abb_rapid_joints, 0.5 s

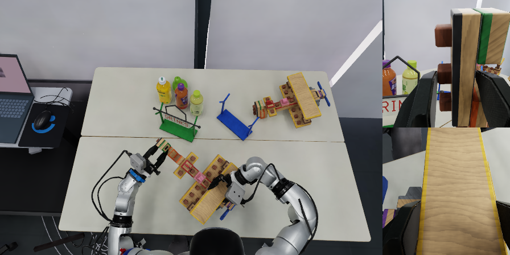R joints -76 -54 64 6 33 -31 75, 220 -24 174, -36 67 -65, 51 73 46, 63. L joints -21 51 5 -4 -62 8 -33, 357 164 250, 75 -64 19, -66 -74 11, 32. Camera 41 49 1048, 44 2 -90, 2 -100 -2
T_ROB_R: MoveAbsJ [-75.6,-54.0,63.7,6.2,32.9,-31.5,75.5], vmax, fine, tool0;
T_ROB_R: g_MoveTo 63.2;
T_ROB_L: MoveAbsJ [-20.6,50.8,5.0,-4.0,-61.7,7.9,-32.6], vmax, fine, tool0;
T_ROB_L: g_MoveTo 31.9;

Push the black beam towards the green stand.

T_ROB_R: MoveAbsJ [-75.5,-54.0,63.7,6.2,32.9,-31.4,75.5], vmax, fine, tool0;
T_ROB_R: g_MoveTo 48.2;
T_ROB_L: MoveAbsJ [-17.2,51.0,4.2,-10.2,-50.8,0.5,-29.7], vmax, fine, tool0;
T_ROB_L: g_MoveTo 31.0;
